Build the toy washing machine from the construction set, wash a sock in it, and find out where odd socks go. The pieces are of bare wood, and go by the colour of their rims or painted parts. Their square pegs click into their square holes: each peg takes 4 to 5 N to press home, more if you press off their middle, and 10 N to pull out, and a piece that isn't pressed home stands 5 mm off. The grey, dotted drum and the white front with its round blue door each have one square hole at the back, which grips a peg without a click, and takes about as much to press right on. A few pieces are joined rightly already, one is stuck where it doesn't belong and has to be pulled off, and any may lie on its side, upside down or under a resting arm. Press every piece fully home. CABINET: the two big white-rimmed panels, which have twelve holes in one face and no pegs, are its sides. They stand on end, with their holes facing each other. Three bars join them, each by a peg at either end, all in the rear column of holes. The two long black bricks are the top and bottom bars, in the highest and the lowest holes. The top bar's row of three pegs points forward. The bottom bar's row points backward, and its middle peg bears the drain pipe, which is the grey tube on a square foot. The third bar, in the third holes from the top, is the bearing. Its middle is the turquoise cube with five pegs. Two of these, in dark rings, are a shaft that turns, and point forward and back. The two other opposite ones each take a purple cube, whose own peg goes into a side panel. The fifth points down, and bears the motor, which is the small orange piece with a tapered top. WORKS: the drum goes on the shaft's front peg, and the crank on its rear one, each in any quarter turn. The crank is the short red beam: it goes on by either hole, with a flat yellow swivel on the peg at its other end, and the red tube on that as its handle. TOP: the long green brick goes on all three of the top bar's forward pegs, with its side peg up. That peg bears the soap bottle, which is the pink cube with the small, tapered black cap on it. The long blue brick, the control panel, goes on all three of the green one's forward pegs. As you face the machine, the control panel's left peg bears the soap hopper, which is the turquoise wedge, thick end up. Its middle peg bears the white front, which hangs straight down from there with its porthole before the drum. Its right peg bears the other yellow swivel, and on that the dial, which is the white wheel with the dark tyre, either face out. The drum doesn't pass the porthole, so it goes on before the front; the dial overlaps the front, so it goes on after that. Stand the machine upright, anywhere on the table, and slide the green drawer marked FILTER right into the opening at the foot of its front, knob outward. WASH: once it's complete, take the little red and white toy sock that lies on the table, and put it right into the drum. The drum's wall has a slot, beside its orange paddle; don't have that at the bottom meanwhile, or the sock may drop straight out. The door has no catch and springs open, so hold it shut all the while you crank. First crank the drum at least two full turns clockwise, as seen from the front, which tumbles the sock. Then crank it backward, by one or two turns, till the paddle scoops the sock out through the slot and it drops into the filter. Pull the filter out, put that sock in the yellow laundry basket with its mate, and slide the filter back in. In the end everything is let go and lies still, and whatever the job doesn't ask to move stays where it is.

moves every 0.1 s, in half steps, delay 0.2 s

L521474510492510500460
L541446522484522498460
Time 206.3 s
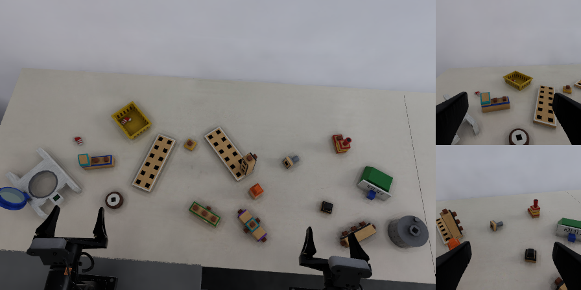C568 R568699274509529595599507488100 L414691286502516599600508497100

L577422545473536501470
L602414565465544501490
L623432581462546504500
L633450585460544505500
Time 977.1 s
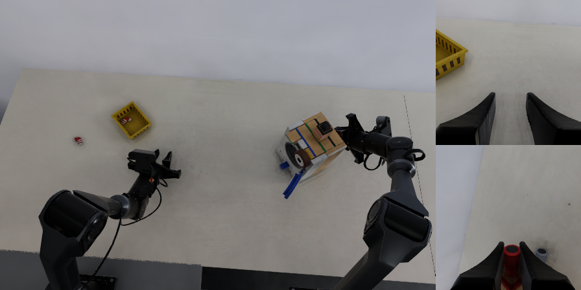C568 R593724355466570563534572439017 L452733340521549585598491481036

L326502510484454510500
L326502507483454508500
L329500510484454507500
L336498509486456505500
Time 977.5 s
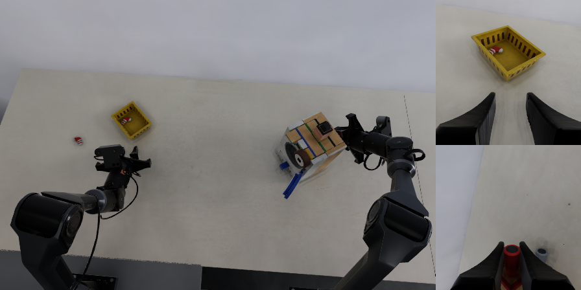C568 R593724355466570563534572439017 L424733342497555583600494508036

L341496506486460505500
L364496498486466503500
L381498493487470501500
L428498492492482500500
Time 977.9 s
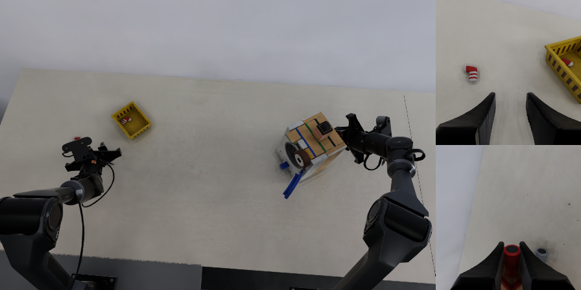C568 R593724355466570563534572439017 L398733344475561575594498533036

L463498494496492501500
L486500494
L496498499
hold
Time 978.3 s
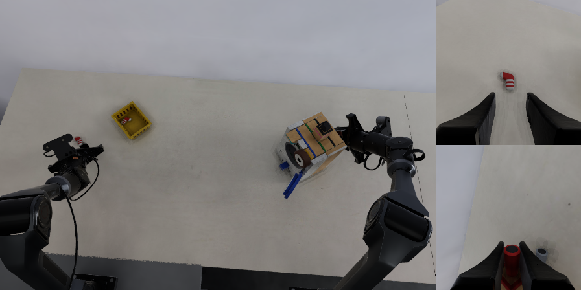C568 R593724355466570563534572439017 L386733344467564570590500543036

hold
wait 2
L498510507500498500500
L500520517
L497532523501496499500
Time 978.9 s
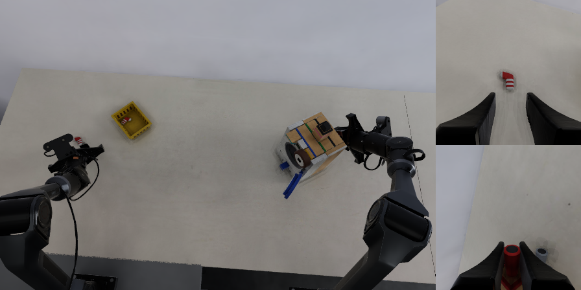C568 R593724355466570563534572439017 L386733344467564570591500542036

L493538524500494500500
L494528517
L490522515
L486518514
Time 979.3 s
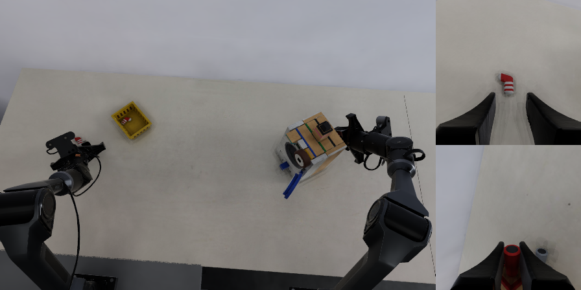C568 R593724355466570563534572439017 L385737347466564569590500544036

L484518512
L487516513
L489516511
L489516511
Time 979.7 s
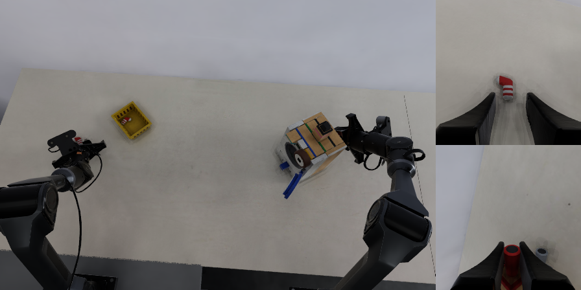C568 R593724355466570563534572439017 L384739349466564569590500544036

L489516511
L490516510
L491514508
L493510504
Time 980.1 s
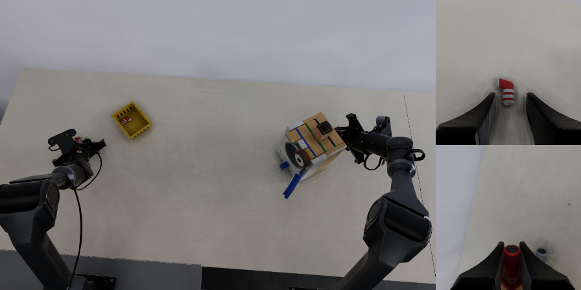C568 R593724355466570563534572439017 L383741351466564569590500544036

L493508501
L494508500500498500481
L494506500500498500481
L494508500500498500490
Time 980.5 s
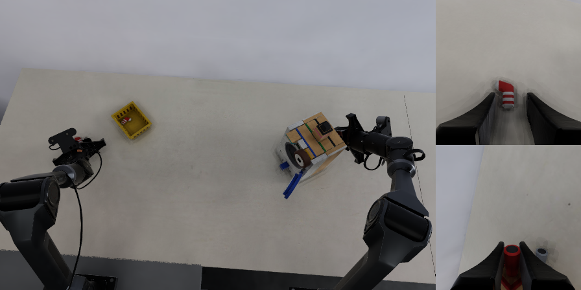C568 R593724355466570563534572439017 L383742352466564569590500544031

L494508497
L494508497
L494508497
L494508497
L496508496
L496508496500498500495
L494508497500498500495
L494508497
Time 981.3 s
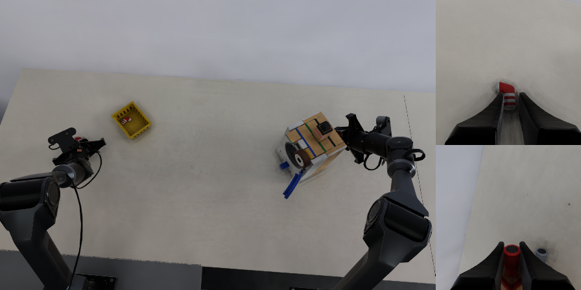C568 R593724355466570563534572439017 L382742353466564569590500544017

L494508497
L496508496
L496508496
L497508497500498500487
L497508497500498500487
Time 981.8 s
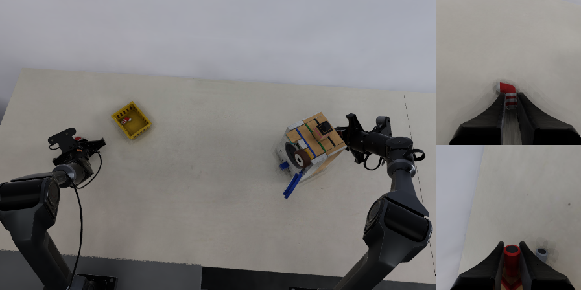C568 R593724355466570563534572439017 L382742353466564569590500544014

L497508497500498500489
L497508497499498499489
L499508496499498499489
L499508496
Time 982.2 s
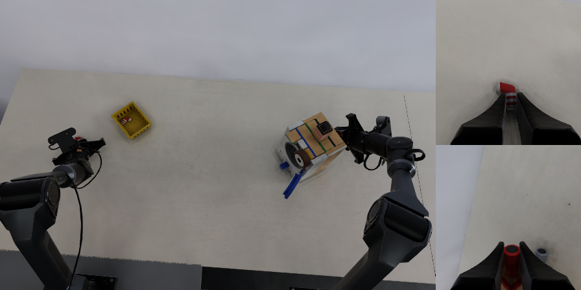C568 R593724355466570563534572439017 L382742353466564569590500544012

L499508496
L499508496
L499508496
L499508496
L499506496
L500506497
L500506497
L500506497
L500506497
L500506497
L500506497
L500506497
L500506497
L500506497
L500506497
L500506497
L500506497
L500506497
L500504497
L501504496
L501504496
L501504496
L501504496
L501504496
L513474504500504500490
L525442512501508501490
L564430541508522503490
L595420572521534507490
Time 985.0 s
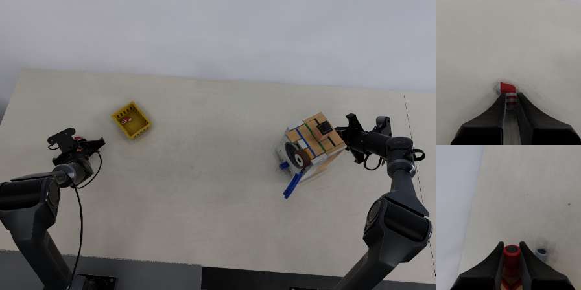C568 R593724355466570563534572439017 L382742353465564568589500545012

L624412594531544509490
L639404600535548508490
L647400591538548505490
L651398584538548505490
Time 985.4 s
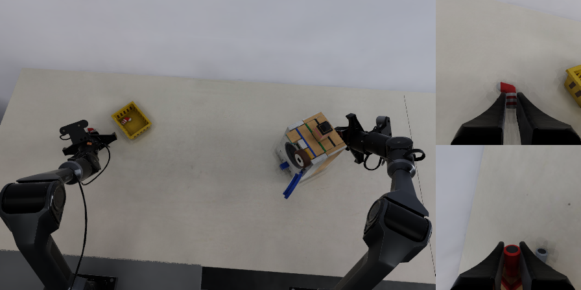C568 R593724355466570563534572439017 L396736360477561576595499530012

L659402569537548503490
L663404559535548502490
L668410544534548498490
L672412534533550496490
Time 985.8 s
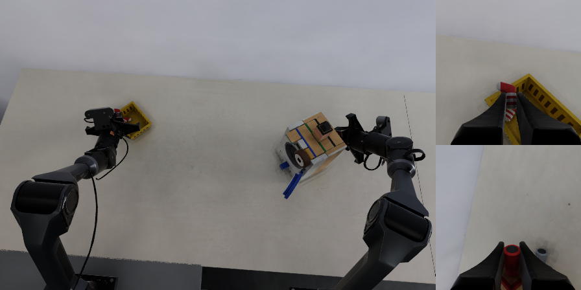C568 R593724355466570563534572439017 L420726371498549587600497504012

L675416520531550495490
L678416511530550496490
L680422496528550495490
L680428484527552493490
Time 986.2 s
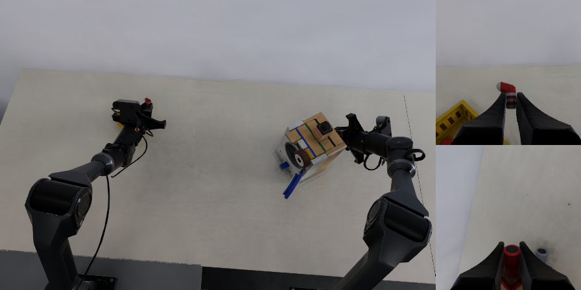C568 R593724355466570563534572439017 L446718375521539589598496478012

L680436470524552493490
L679442460521552493490
L675448447518552493490
L671454437517554492490
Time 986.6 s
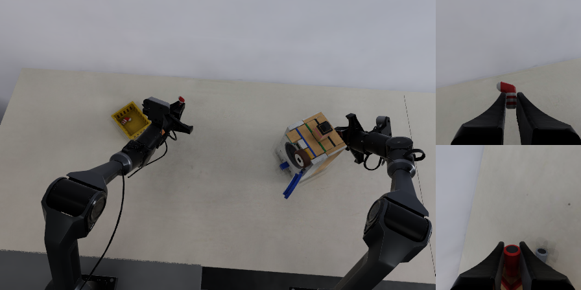C568 R593724355466570563534572439017 L473714372545532583588497453012

L668460426516554493490
L664464416514554492490
L660466406511552492490
L654468398511554492490
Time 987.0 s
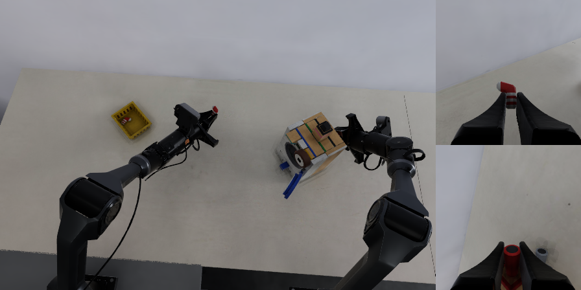C568 R593724355466570563534572439017 L499714362567529568572498431012

L646472389510554493490
L640474383510554493490
L631478376509554494490
L624480369506554494490
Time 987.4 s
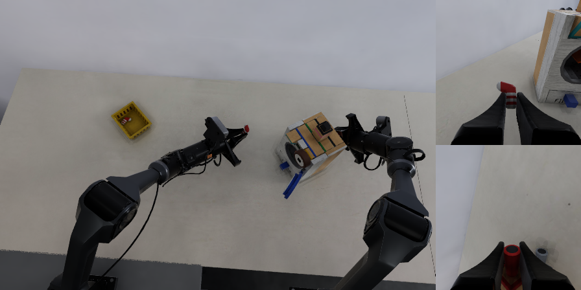C568 R593724355466570563534572439017 L521716346583528548551498414012

L615480397506546494490
L609480425504536496490
L574474459506522494490
L540470478506512494490
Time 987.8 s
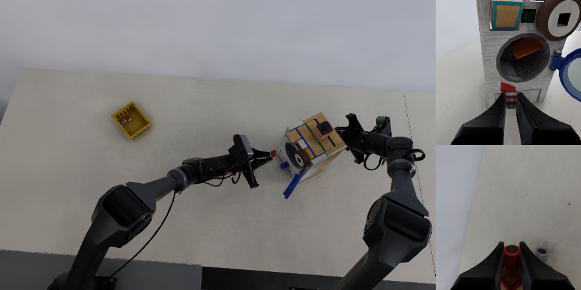C568 R593724355466570563534572439017 L540719329592528526527498404012

L519468490506506494490
L510466496506504494490
L510464496506504494490
L510464496506504494490
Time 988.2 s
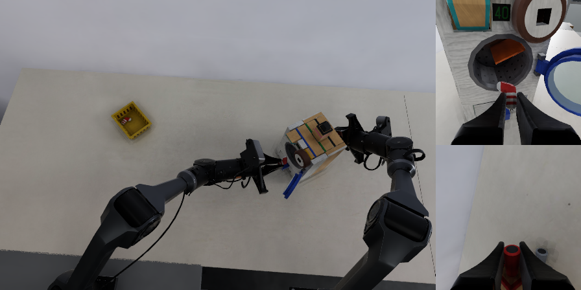C568 R593724355466570563534572439017 L546720325594528520521498402012

L510464496506504494490
L510464496506504494490
L516464502506502494490
L521466507506502494490
L525466512506502494490
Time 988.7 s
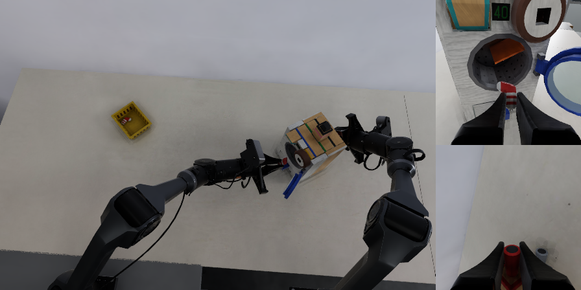C568 R593724355466570563534572439017 L546720325594529520521498402012

L525468512506502494490
L531470512506502494490
L535470510506504494490
L538470508507504496490
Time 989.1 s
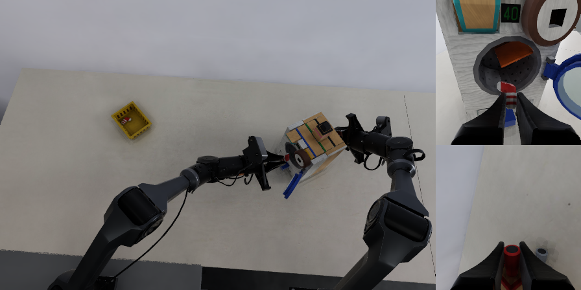C568 R593724355466570563534572439017 L548720328594528521522498403012

L538468502507504496490
L537468501506504494490
L533466499504504496490
L525466498504506496490
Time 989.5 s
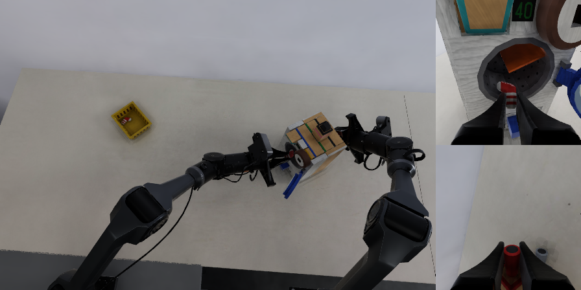C568 R593724355466570563534572439017 L552721331593528522523499403012

L523466498504504496490
L525464498506504494490
L521464496506504494490
L523466498506504494490
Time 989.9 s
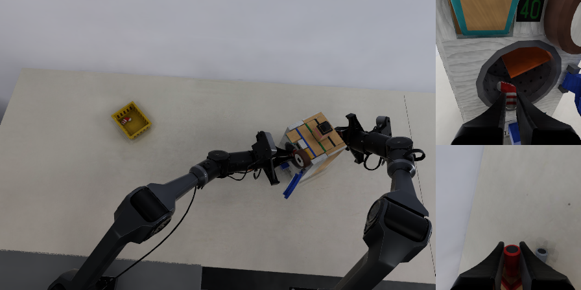C568 R593724355466570563534572439017 L555722332593528521523498403012

L524468499507504496490
L520468497506504497490
L514470497506502497490
L510472496506502497490
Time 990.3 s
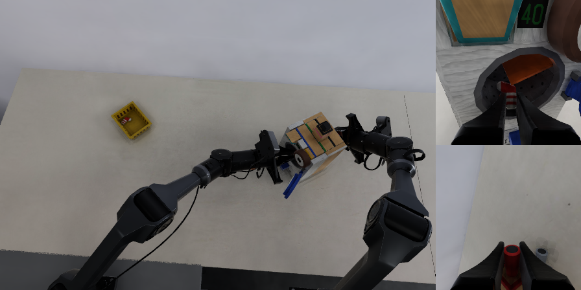C568 R593724355466570563534572439017 L557721333594527521522498402012

L510472496506502497490
L509472497504502496490
L509472497504502496490
L509470497504502496490
L509472497506502497490
L507472496506502497516
L507472496506502497516
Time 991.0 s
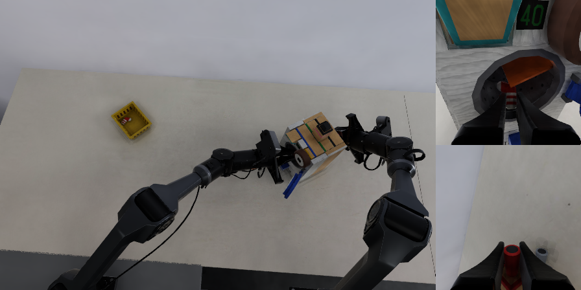C568 R593724355466570563534572439017 L558721333594528520522498402012

L509472497506502497512
L504472501506502497500
L504472501506500497500
L504472501506500497500
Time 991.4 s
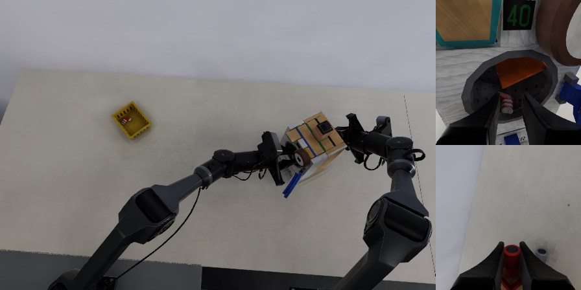C568 R594724355467570563534572439017 L558721331594528519521498402026

L503472503506500497500
L503472503
L487468498504500496500
L472466497504498496500
L461462491506500494500
L462456490507500493500
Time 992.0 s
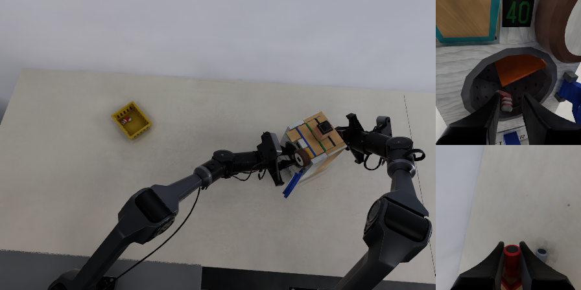C568 R594724355467570563534572439017 L557722331594528520521498402026

L475454491507502493500
L483450488509502492500
L489442486509504492500
L490438484509506489500
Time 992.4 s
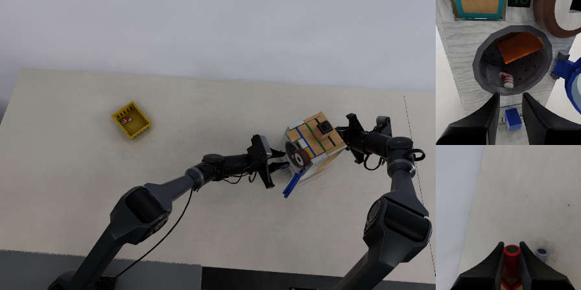C568 R594724355467570563534572439017 L550724330593531521523497403026

L492438486509506489500
L493442487509504489474
L493444487510504490474
L493442487510504490488
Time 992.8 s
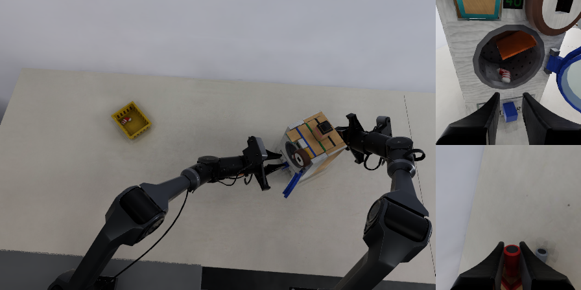C568 R594724355467570563534572439017 L547723328593530521523497403019

L497442489510504490500
L502442493509504489500
L507444496509504489500
L507446496507504490500
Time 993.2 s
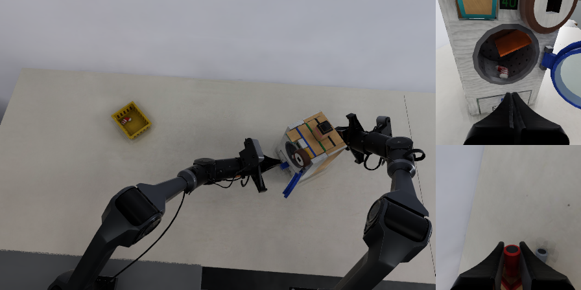C568 R594724355467570563534572439017 L545722327593531521523497403000

L509446497507504490500
L509448497507504490500
L509448494507504490500
L509448494509504492500
L509448494509504492500
L510448496507504490500
L510448496507504490500
L510448496507504490500
L516462499507510496500
L521476502507514502500
L525492503504516507500
L521514505501516510500
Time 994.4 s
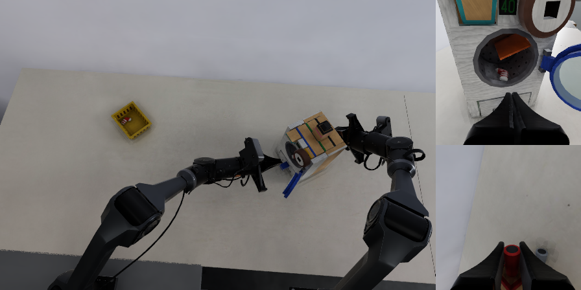C568 R594724355467570563534572439017 L546721327593530520521499402000

L514518503498510510500
L516506502500506506500
L518494502
L521486502
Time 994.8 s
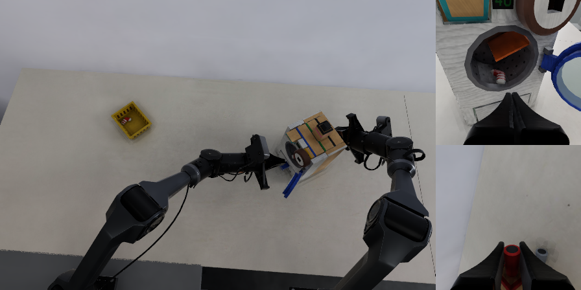C568 R594724355467570563534572439017 L549723328593534513514499401000

L520486500504504499500
L521486499
L524486499
L520486497
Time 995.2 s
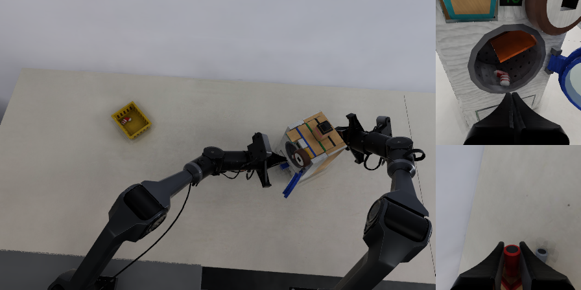C568 R594724355467570563534572439017 L550724329593534513514499401000

L516486496
L513488496
L511488497
L510488496
